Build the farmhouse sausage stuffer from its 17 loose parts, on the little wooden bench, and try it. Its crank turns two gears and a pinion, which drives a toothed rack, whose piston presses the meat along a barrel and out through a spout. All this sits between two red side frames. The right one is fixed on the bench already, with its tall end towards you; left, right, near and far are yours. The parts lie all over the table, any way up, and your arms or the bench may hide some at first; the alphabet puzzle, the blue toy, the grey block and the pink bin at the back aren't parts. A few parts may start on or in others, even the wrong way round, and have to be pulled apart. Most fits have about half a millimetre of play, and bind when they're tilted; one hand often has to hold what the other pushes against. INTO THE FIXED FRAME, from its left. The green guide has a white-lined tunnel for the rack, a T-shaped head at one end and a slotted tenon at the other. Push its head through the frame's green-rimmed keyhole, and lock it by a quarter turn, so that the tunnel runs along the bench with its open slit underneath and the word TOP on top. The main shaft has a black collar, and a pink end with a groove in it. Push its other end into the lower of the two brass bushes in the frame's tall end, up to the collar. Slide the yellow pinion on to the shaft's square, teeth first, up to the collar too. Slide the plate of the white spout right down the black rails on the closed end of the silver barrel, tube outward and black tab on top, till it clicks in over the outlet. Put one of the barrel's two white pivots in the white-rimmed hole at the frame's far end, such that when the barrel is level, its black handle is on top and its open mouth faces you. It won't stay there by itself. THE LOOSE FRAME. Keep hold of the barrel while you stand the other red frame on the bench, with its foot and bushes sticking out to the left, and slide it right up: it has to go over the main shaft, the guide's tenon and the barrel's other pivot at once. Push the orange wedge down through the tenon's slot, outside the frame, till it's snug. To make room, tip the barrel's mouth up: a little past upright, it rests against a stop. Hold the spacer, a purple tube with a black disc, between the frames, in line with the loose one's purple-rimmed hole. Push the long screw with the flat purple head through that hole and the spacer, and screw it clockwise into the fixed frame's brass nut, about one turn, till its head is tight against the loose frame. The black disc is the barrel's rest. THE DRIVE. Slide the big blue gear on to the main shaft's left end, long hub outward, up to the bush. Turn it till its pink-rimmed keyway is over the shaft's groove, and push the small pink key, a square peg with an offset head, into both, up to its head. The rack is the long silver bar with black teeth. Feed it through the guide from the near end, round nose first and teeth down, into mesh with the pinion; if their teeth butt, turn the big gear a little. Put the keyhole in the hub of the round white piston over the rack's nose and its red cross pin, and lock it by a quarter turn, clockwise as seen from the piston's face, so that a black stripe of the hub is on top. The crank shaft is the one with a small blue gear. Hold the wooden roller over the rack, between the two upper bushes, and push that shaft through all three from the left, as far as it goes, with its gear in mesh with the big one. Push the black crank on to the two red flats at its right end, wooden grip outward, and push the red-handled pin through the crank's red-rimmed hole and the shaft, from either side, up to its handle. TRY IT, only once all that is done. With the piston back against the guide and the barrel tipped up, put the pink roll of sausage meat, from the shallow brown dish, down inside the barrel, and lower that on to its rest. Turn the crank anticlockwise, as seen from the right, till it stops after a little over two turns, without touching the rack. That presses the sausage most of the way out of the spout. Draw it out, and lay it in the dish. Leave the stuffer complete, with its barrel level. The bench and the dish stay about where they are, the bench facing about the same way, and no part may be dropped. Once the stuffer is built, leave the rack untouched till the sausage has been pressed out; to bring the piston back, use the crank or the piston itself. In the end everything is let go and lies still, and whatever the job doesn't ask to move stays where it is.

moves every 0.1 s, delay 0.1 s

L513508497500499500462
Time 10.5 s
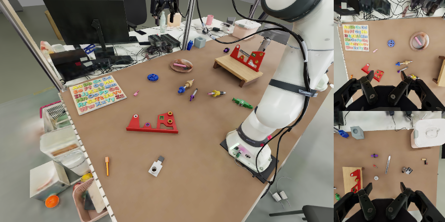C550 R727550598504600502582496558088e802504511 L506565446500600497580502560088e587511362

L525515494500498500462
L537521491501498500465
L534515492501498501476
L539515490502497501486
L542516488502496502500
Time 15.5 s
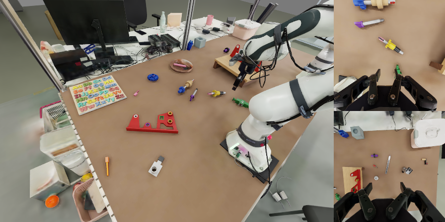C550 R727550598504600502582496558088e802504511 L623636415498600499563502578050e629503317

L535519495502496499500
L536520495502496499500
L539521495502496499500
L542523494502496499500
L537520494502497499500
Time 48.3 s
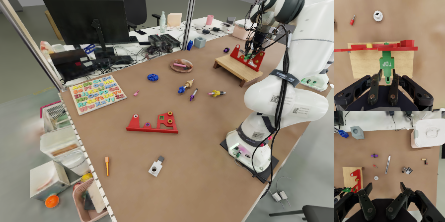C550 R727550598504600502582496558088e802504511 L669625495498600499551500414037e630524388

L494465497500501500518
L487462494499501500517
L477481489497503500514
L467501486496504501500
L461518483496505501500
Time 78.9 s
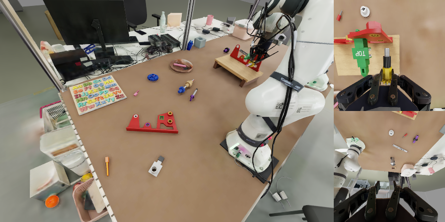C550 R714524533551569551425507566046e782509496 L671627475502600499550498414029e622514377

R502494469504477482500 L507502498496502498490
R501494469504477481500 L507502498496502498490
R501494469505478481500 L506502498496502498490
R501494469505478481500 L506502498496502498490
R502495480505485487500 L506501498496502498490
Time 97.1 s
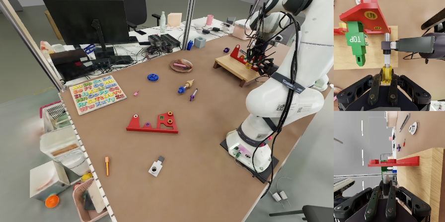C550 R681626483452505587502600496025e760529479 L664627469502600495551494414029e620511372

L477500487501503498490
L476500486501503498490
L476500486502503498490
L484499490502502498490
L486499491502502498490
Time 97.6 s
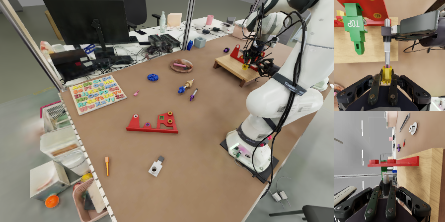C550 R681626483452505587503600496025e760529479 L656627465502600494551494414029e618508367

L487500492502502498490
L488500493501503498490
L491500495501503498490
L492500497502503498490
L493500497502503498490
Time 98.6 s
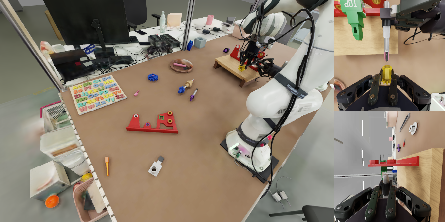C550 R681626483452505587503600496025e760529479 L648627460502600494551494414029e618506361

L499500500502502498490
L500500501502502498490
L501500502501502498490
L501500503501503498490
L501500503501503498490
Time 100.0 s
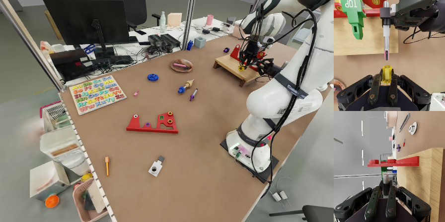C550 R681626483452505587502600496025e760529479 L647627460503600495550494413029e617505360

hold
hold
R499504504494499496490
R498508508488499492490
R497511513482498489490
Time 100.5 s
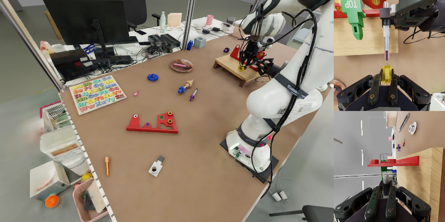C550 R681627483451507587503600494025e761528480 L647627460504600495549494413029e617505360

R498510516481499487490
R501505514486499489490
R503505511487499489490
R504507507488499490490
R504509506488499489490
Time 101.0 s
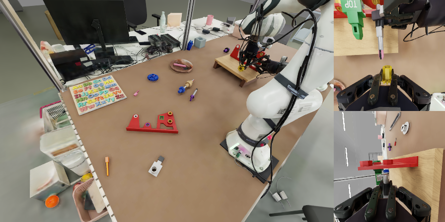C550 R679630488451528583513596475025e767520487 L647627460504600495549494413029e617505360

R503507505490499491490
R504506506491499492490
R505505505491499492490
R506505505492499493490
R505503503494500494490
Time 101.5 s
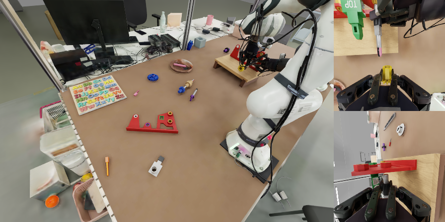C550 R680632491453541578520591465025e773515490 L647627460504600495549494413029e617505360

R504501501496500495490
R502501499497500496490
R501502498498500496490
R501502498498500496490
R501502498498500497490
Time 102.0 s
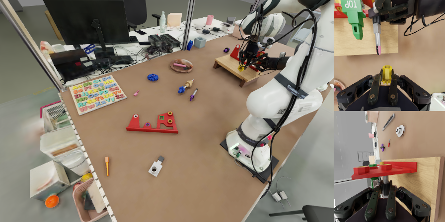C550 R681632492453543577522590463025e775514491 L647627460504600496549494413029e617505360

R501502498498500497490
R501502498498500497490
R500502498497500497490
R500502498497500497490
R500502498497500497490
R500501498498500497490
R500501498498500497490
R500501499498500497490
hold
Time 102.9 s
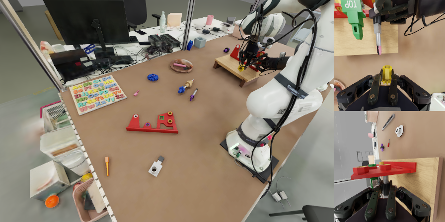C550 R681633491453544577522590462025e775514491 L647627460504600495549494413029e617505360

hold
hold
hold
hold
hold
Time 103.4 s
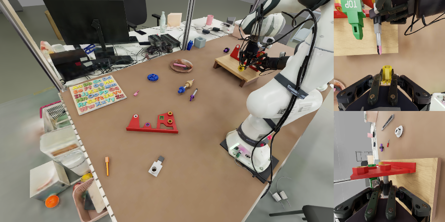C550 R681633491454546576524589461025e776513491 L647627460504600496549494413029e617505360

hold
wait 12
R502501501
R505502503
R506502503
R507502504
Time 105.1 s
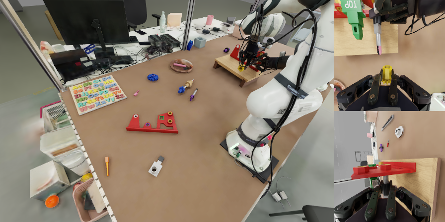C550 R681633491454546576524589460025e776513491 L647627460504600496549494413029e617505360

R508501504
R509500504
R509499504
R509498504
R509497504
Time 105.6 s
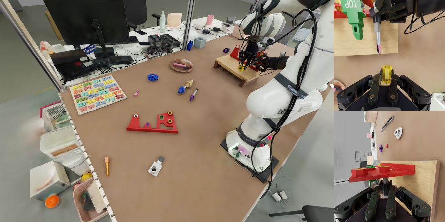C550 R682634492455547576525588460025e776513491 L647627460504600496549494413029e617505360

R509497505
R510497505
R511498506
R511499506
R512499507
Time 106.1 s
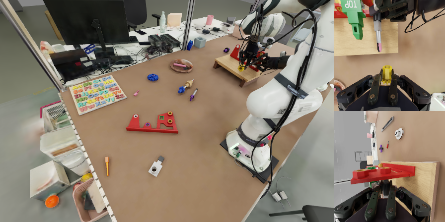C550 R683633492455547576525588461025e777512491 L647627460504600496549494413029e617505360

R510500506
R509500505
R508500504
R507500504
R506500503
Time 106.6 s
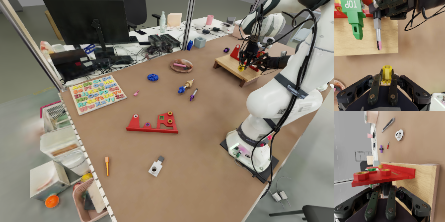C550 R684633493455547576526588461025e778512491 L647627460504600496549494413029e617505360

R506500503
R506500503
R506500503
R506500503
R505500503
R504500502
R502500501
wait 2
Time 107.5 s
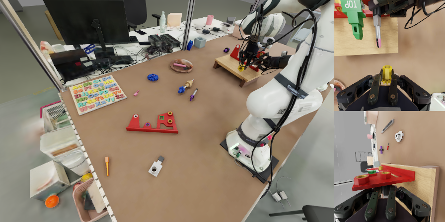C550 R686633494455546576525589461025e780511491 L647627460504600496549494413029e617505360

hold
R499500498
R499500498
R499500498
R499500498
R499500498
hold
R499500499500499500516 L498500499500508503490
R499500499500499500516 L496500497499515507490
R499500499500499500516 L493500497499521510490
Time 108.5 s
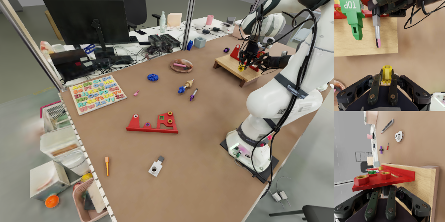C550 R686633494455547576524588460028e780511491 L647627460503600496547495412029e618505360

R499500500500500500509 L490501496498524513490
R506493490 L490500496497525514490
R513486479 L490500496497526514490
R520479470 L490500498496526514490
R525473466502500500500 L490500499496526514490
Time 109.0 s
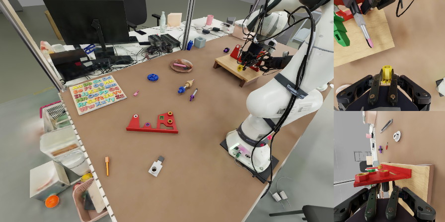C550 R687633491454548575525588459041e780511490 L645628458491599496524498403029e618505360

R520476478503500500500 L492500501497519511490
R524476486503493501520 L492500502497519511490
R529476493502487502520 L491500502496522512490
R534476497500480502517 L490500502496524513490
R536472501499476504508 L491501501495526514490
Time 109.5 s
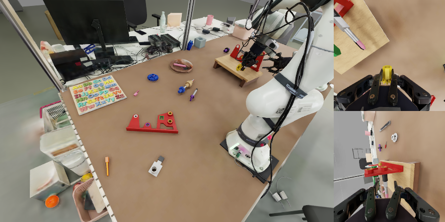C550 R695627479448550569526587458056e793506485 L643627457476597499495497400029e620505360

R536468506500473506500 L491501502495526515490
R536467509500473507500 L491501502495526515490
R537468509499474508500 L491501503495526515490
R537468506497474508500 L491501504494526515490
R527473503498482507500 L491501504494526515490
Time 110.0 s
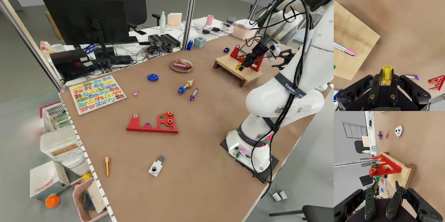C550 R707621478426550545536586465061e827502480 L640627457463593505466491406029e621505359

R516479503499490505500 L492501505494526515490
R506484499500495504500 L493501506494526515490
R500489497500497503500 L494501506494525516490
R497493496 L495501507494525516490
R496494496 L496501508494525517490
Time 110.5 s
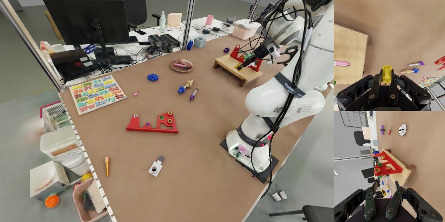C550 R714617479419547536537587468061e846506479 L638627458451586513441479422029e622505359

R495495496 L497501509494525517490
R495494495 L498501509494525517490
R495494496e501501498 L499501510494525517490
R495495496e501501498 L499501511494525517490
R495494496 L500501512494525517490
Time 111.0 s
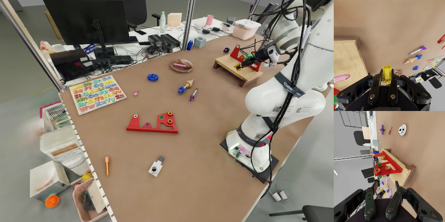C550 R714617479419547536537587468061e846506479 L638627459443578524426463444029e623506360

R495494497 L502501512494525518490
R495494497 L503501512494524518490
R495494497 L505502513494524518490
R495494497 L506502513495524518490
R495494497 L506502514495524518490
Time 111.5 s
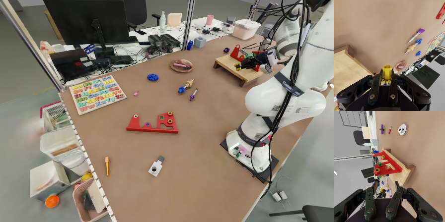C550 R714617479419547536537587468061e846506479 L638628462439570537421447470029e624506360

R495494497 L507502514495524519490
R495494498 L508502514495524519490
R495495498 L510502514495524519490
R495496498 L511503514495524519490
R496497497e500501493 L512503514496523519490
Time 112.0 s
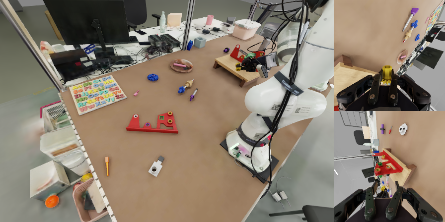C550 R714616479419546535536588468061e847507478 L640629464439561551428431496029e625507362

R496497497e500502492 L513503514496523520490
R495496497 L515504514496523520490
R495495498 L517505514496523520490
R495496497 L519506515497523520490
R495496497 L519506515497523520490
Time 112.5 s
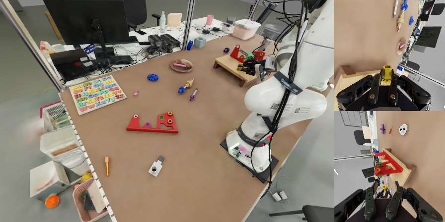C550 R714616479419546536536588468061e847507477 L645631467443552564446418519029e627508364

R495497496 L519506514498521519490
R495497496 L518505514498519517490
R495497496 L516504513499516514490
R495497497 L512502512500512511490
R495497497e499501494 L511501512501509509490
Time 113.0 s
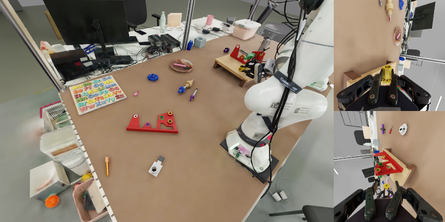C550 R714616479419546535536588468061e848507477 L650633469451546574466412532029e628509367

R496497497e499501494 L511500513501507507490
R496497497 L513500513501506506490
R497497498 L513500514501505506490
R497497497 L511500514502504505490
R497498498 L510501514502503504490
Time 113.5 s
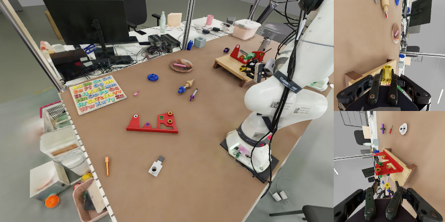C550 R713616479419546535536588468061e848508475 L652633469453544576473411535029e628510367

R497498498 L509501514502503503490
R497498498 L508501514502503503490
R497498498 L508500514502503503490
R497498497 L508500513502503503490
R497498498 L508500513502503503490
R498499498 L508500513502503503490
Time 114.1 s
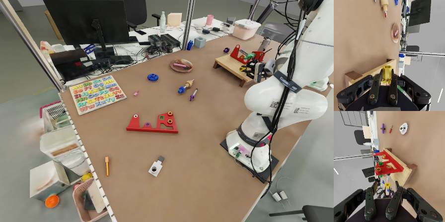C550 R713615479418546535536588468061e848508475 L652633469453544576473410535029e629510368

R498500499 L508501513502502503490
R499500499 L508501513502502503490
L508501513502502503490
L508500513502502503490
L508500513502502503490
L508501511502502502490
L506501510501502502490
